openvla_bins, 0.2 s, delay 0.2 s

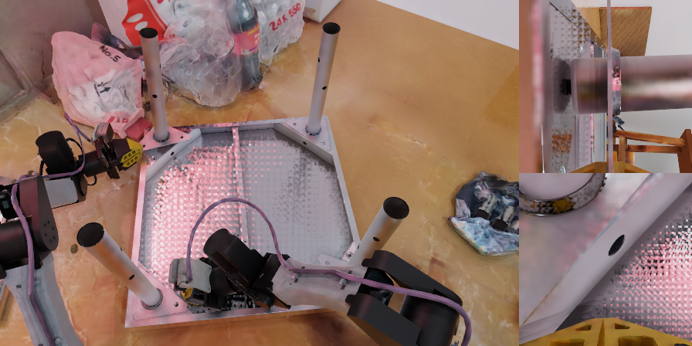R -150 249 762, -79 37 49, -4 -83 56, 0. L -302 -60 903, 90 -34 26, 3 -56 -83, 2. Camera 831, 0 -54 -84

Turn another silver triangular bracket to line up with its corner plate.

128 128 128 128 128 128 0 128 128 128 128 128 128 0
